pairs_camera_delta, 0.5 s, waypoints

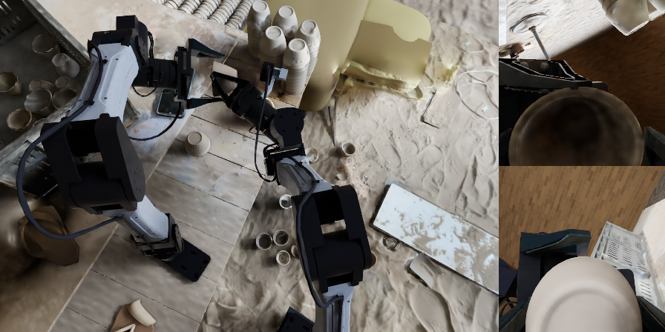R -63 -183 673, -77 -64 -2, 5 -10 99, 67. L -67 -187 669, 94 -1 33, 3 -99 -12, 88. Camera 785, 0 -33 -94

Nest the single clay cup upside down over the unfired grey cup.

R: position x=+25 y=+19 z=+9 rotation rx=+1.4 ry=+13.0 rz=-7.0 grip=-4 | L: position x=-30 y=-16 z=+16 rotation rx=+6.3 ry=-8.1 rz=+7.9 grip=+1
